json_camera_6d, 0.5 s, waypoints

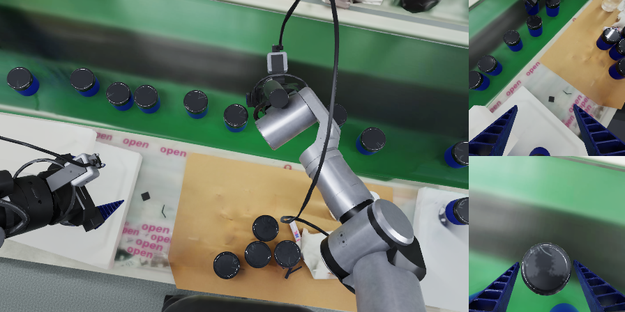R 98 -163 1059, -5 -39 92, 100 -8 2, 81. L -242 54 833, 55 -15 82, 50 85 -18, 81. Camera 1023, 0 -21 -98
{"right": {"position": [0.098, -0.163, 1.059], "rotation": [-0.068, -0.918, -0.390, 0.996, -0.082, 0.019], "gripper": 0.081}, "left": {"position": [-0.242, 0.054, 0.833], "rotation": [0.668, -0.505, -0.546, 0.497, 0.849, -0.177], "gripper": 0.081}}

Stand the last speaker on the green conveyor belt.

{"right": {"position": [0.105, -0.153, 0.988], "rotation": [-0.074, -0.925, -0.372, 0.996, -0.088, 0.020], "gripper": 0.082}, "left": {"position": [-0.242, 0.054, 0.833], "rotation": [0.668, -0.505, -0.547, 0.497, 0.850, -0.177], "gripper": 0.082}}
